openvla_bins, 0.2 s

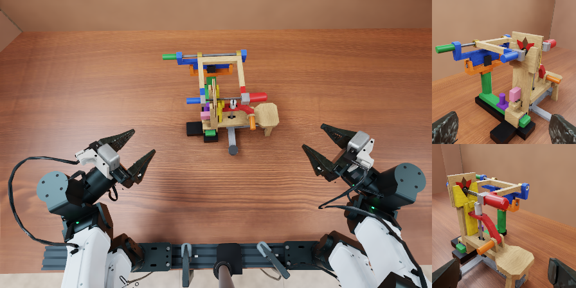R 233 -14 620, -71 -66 25, 71 -67 22, 69. L -173 0 610, 69 -68 25, 72 66 -21, 69. Camera 787, 0 -31 -95

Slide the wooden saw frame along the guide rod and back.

done
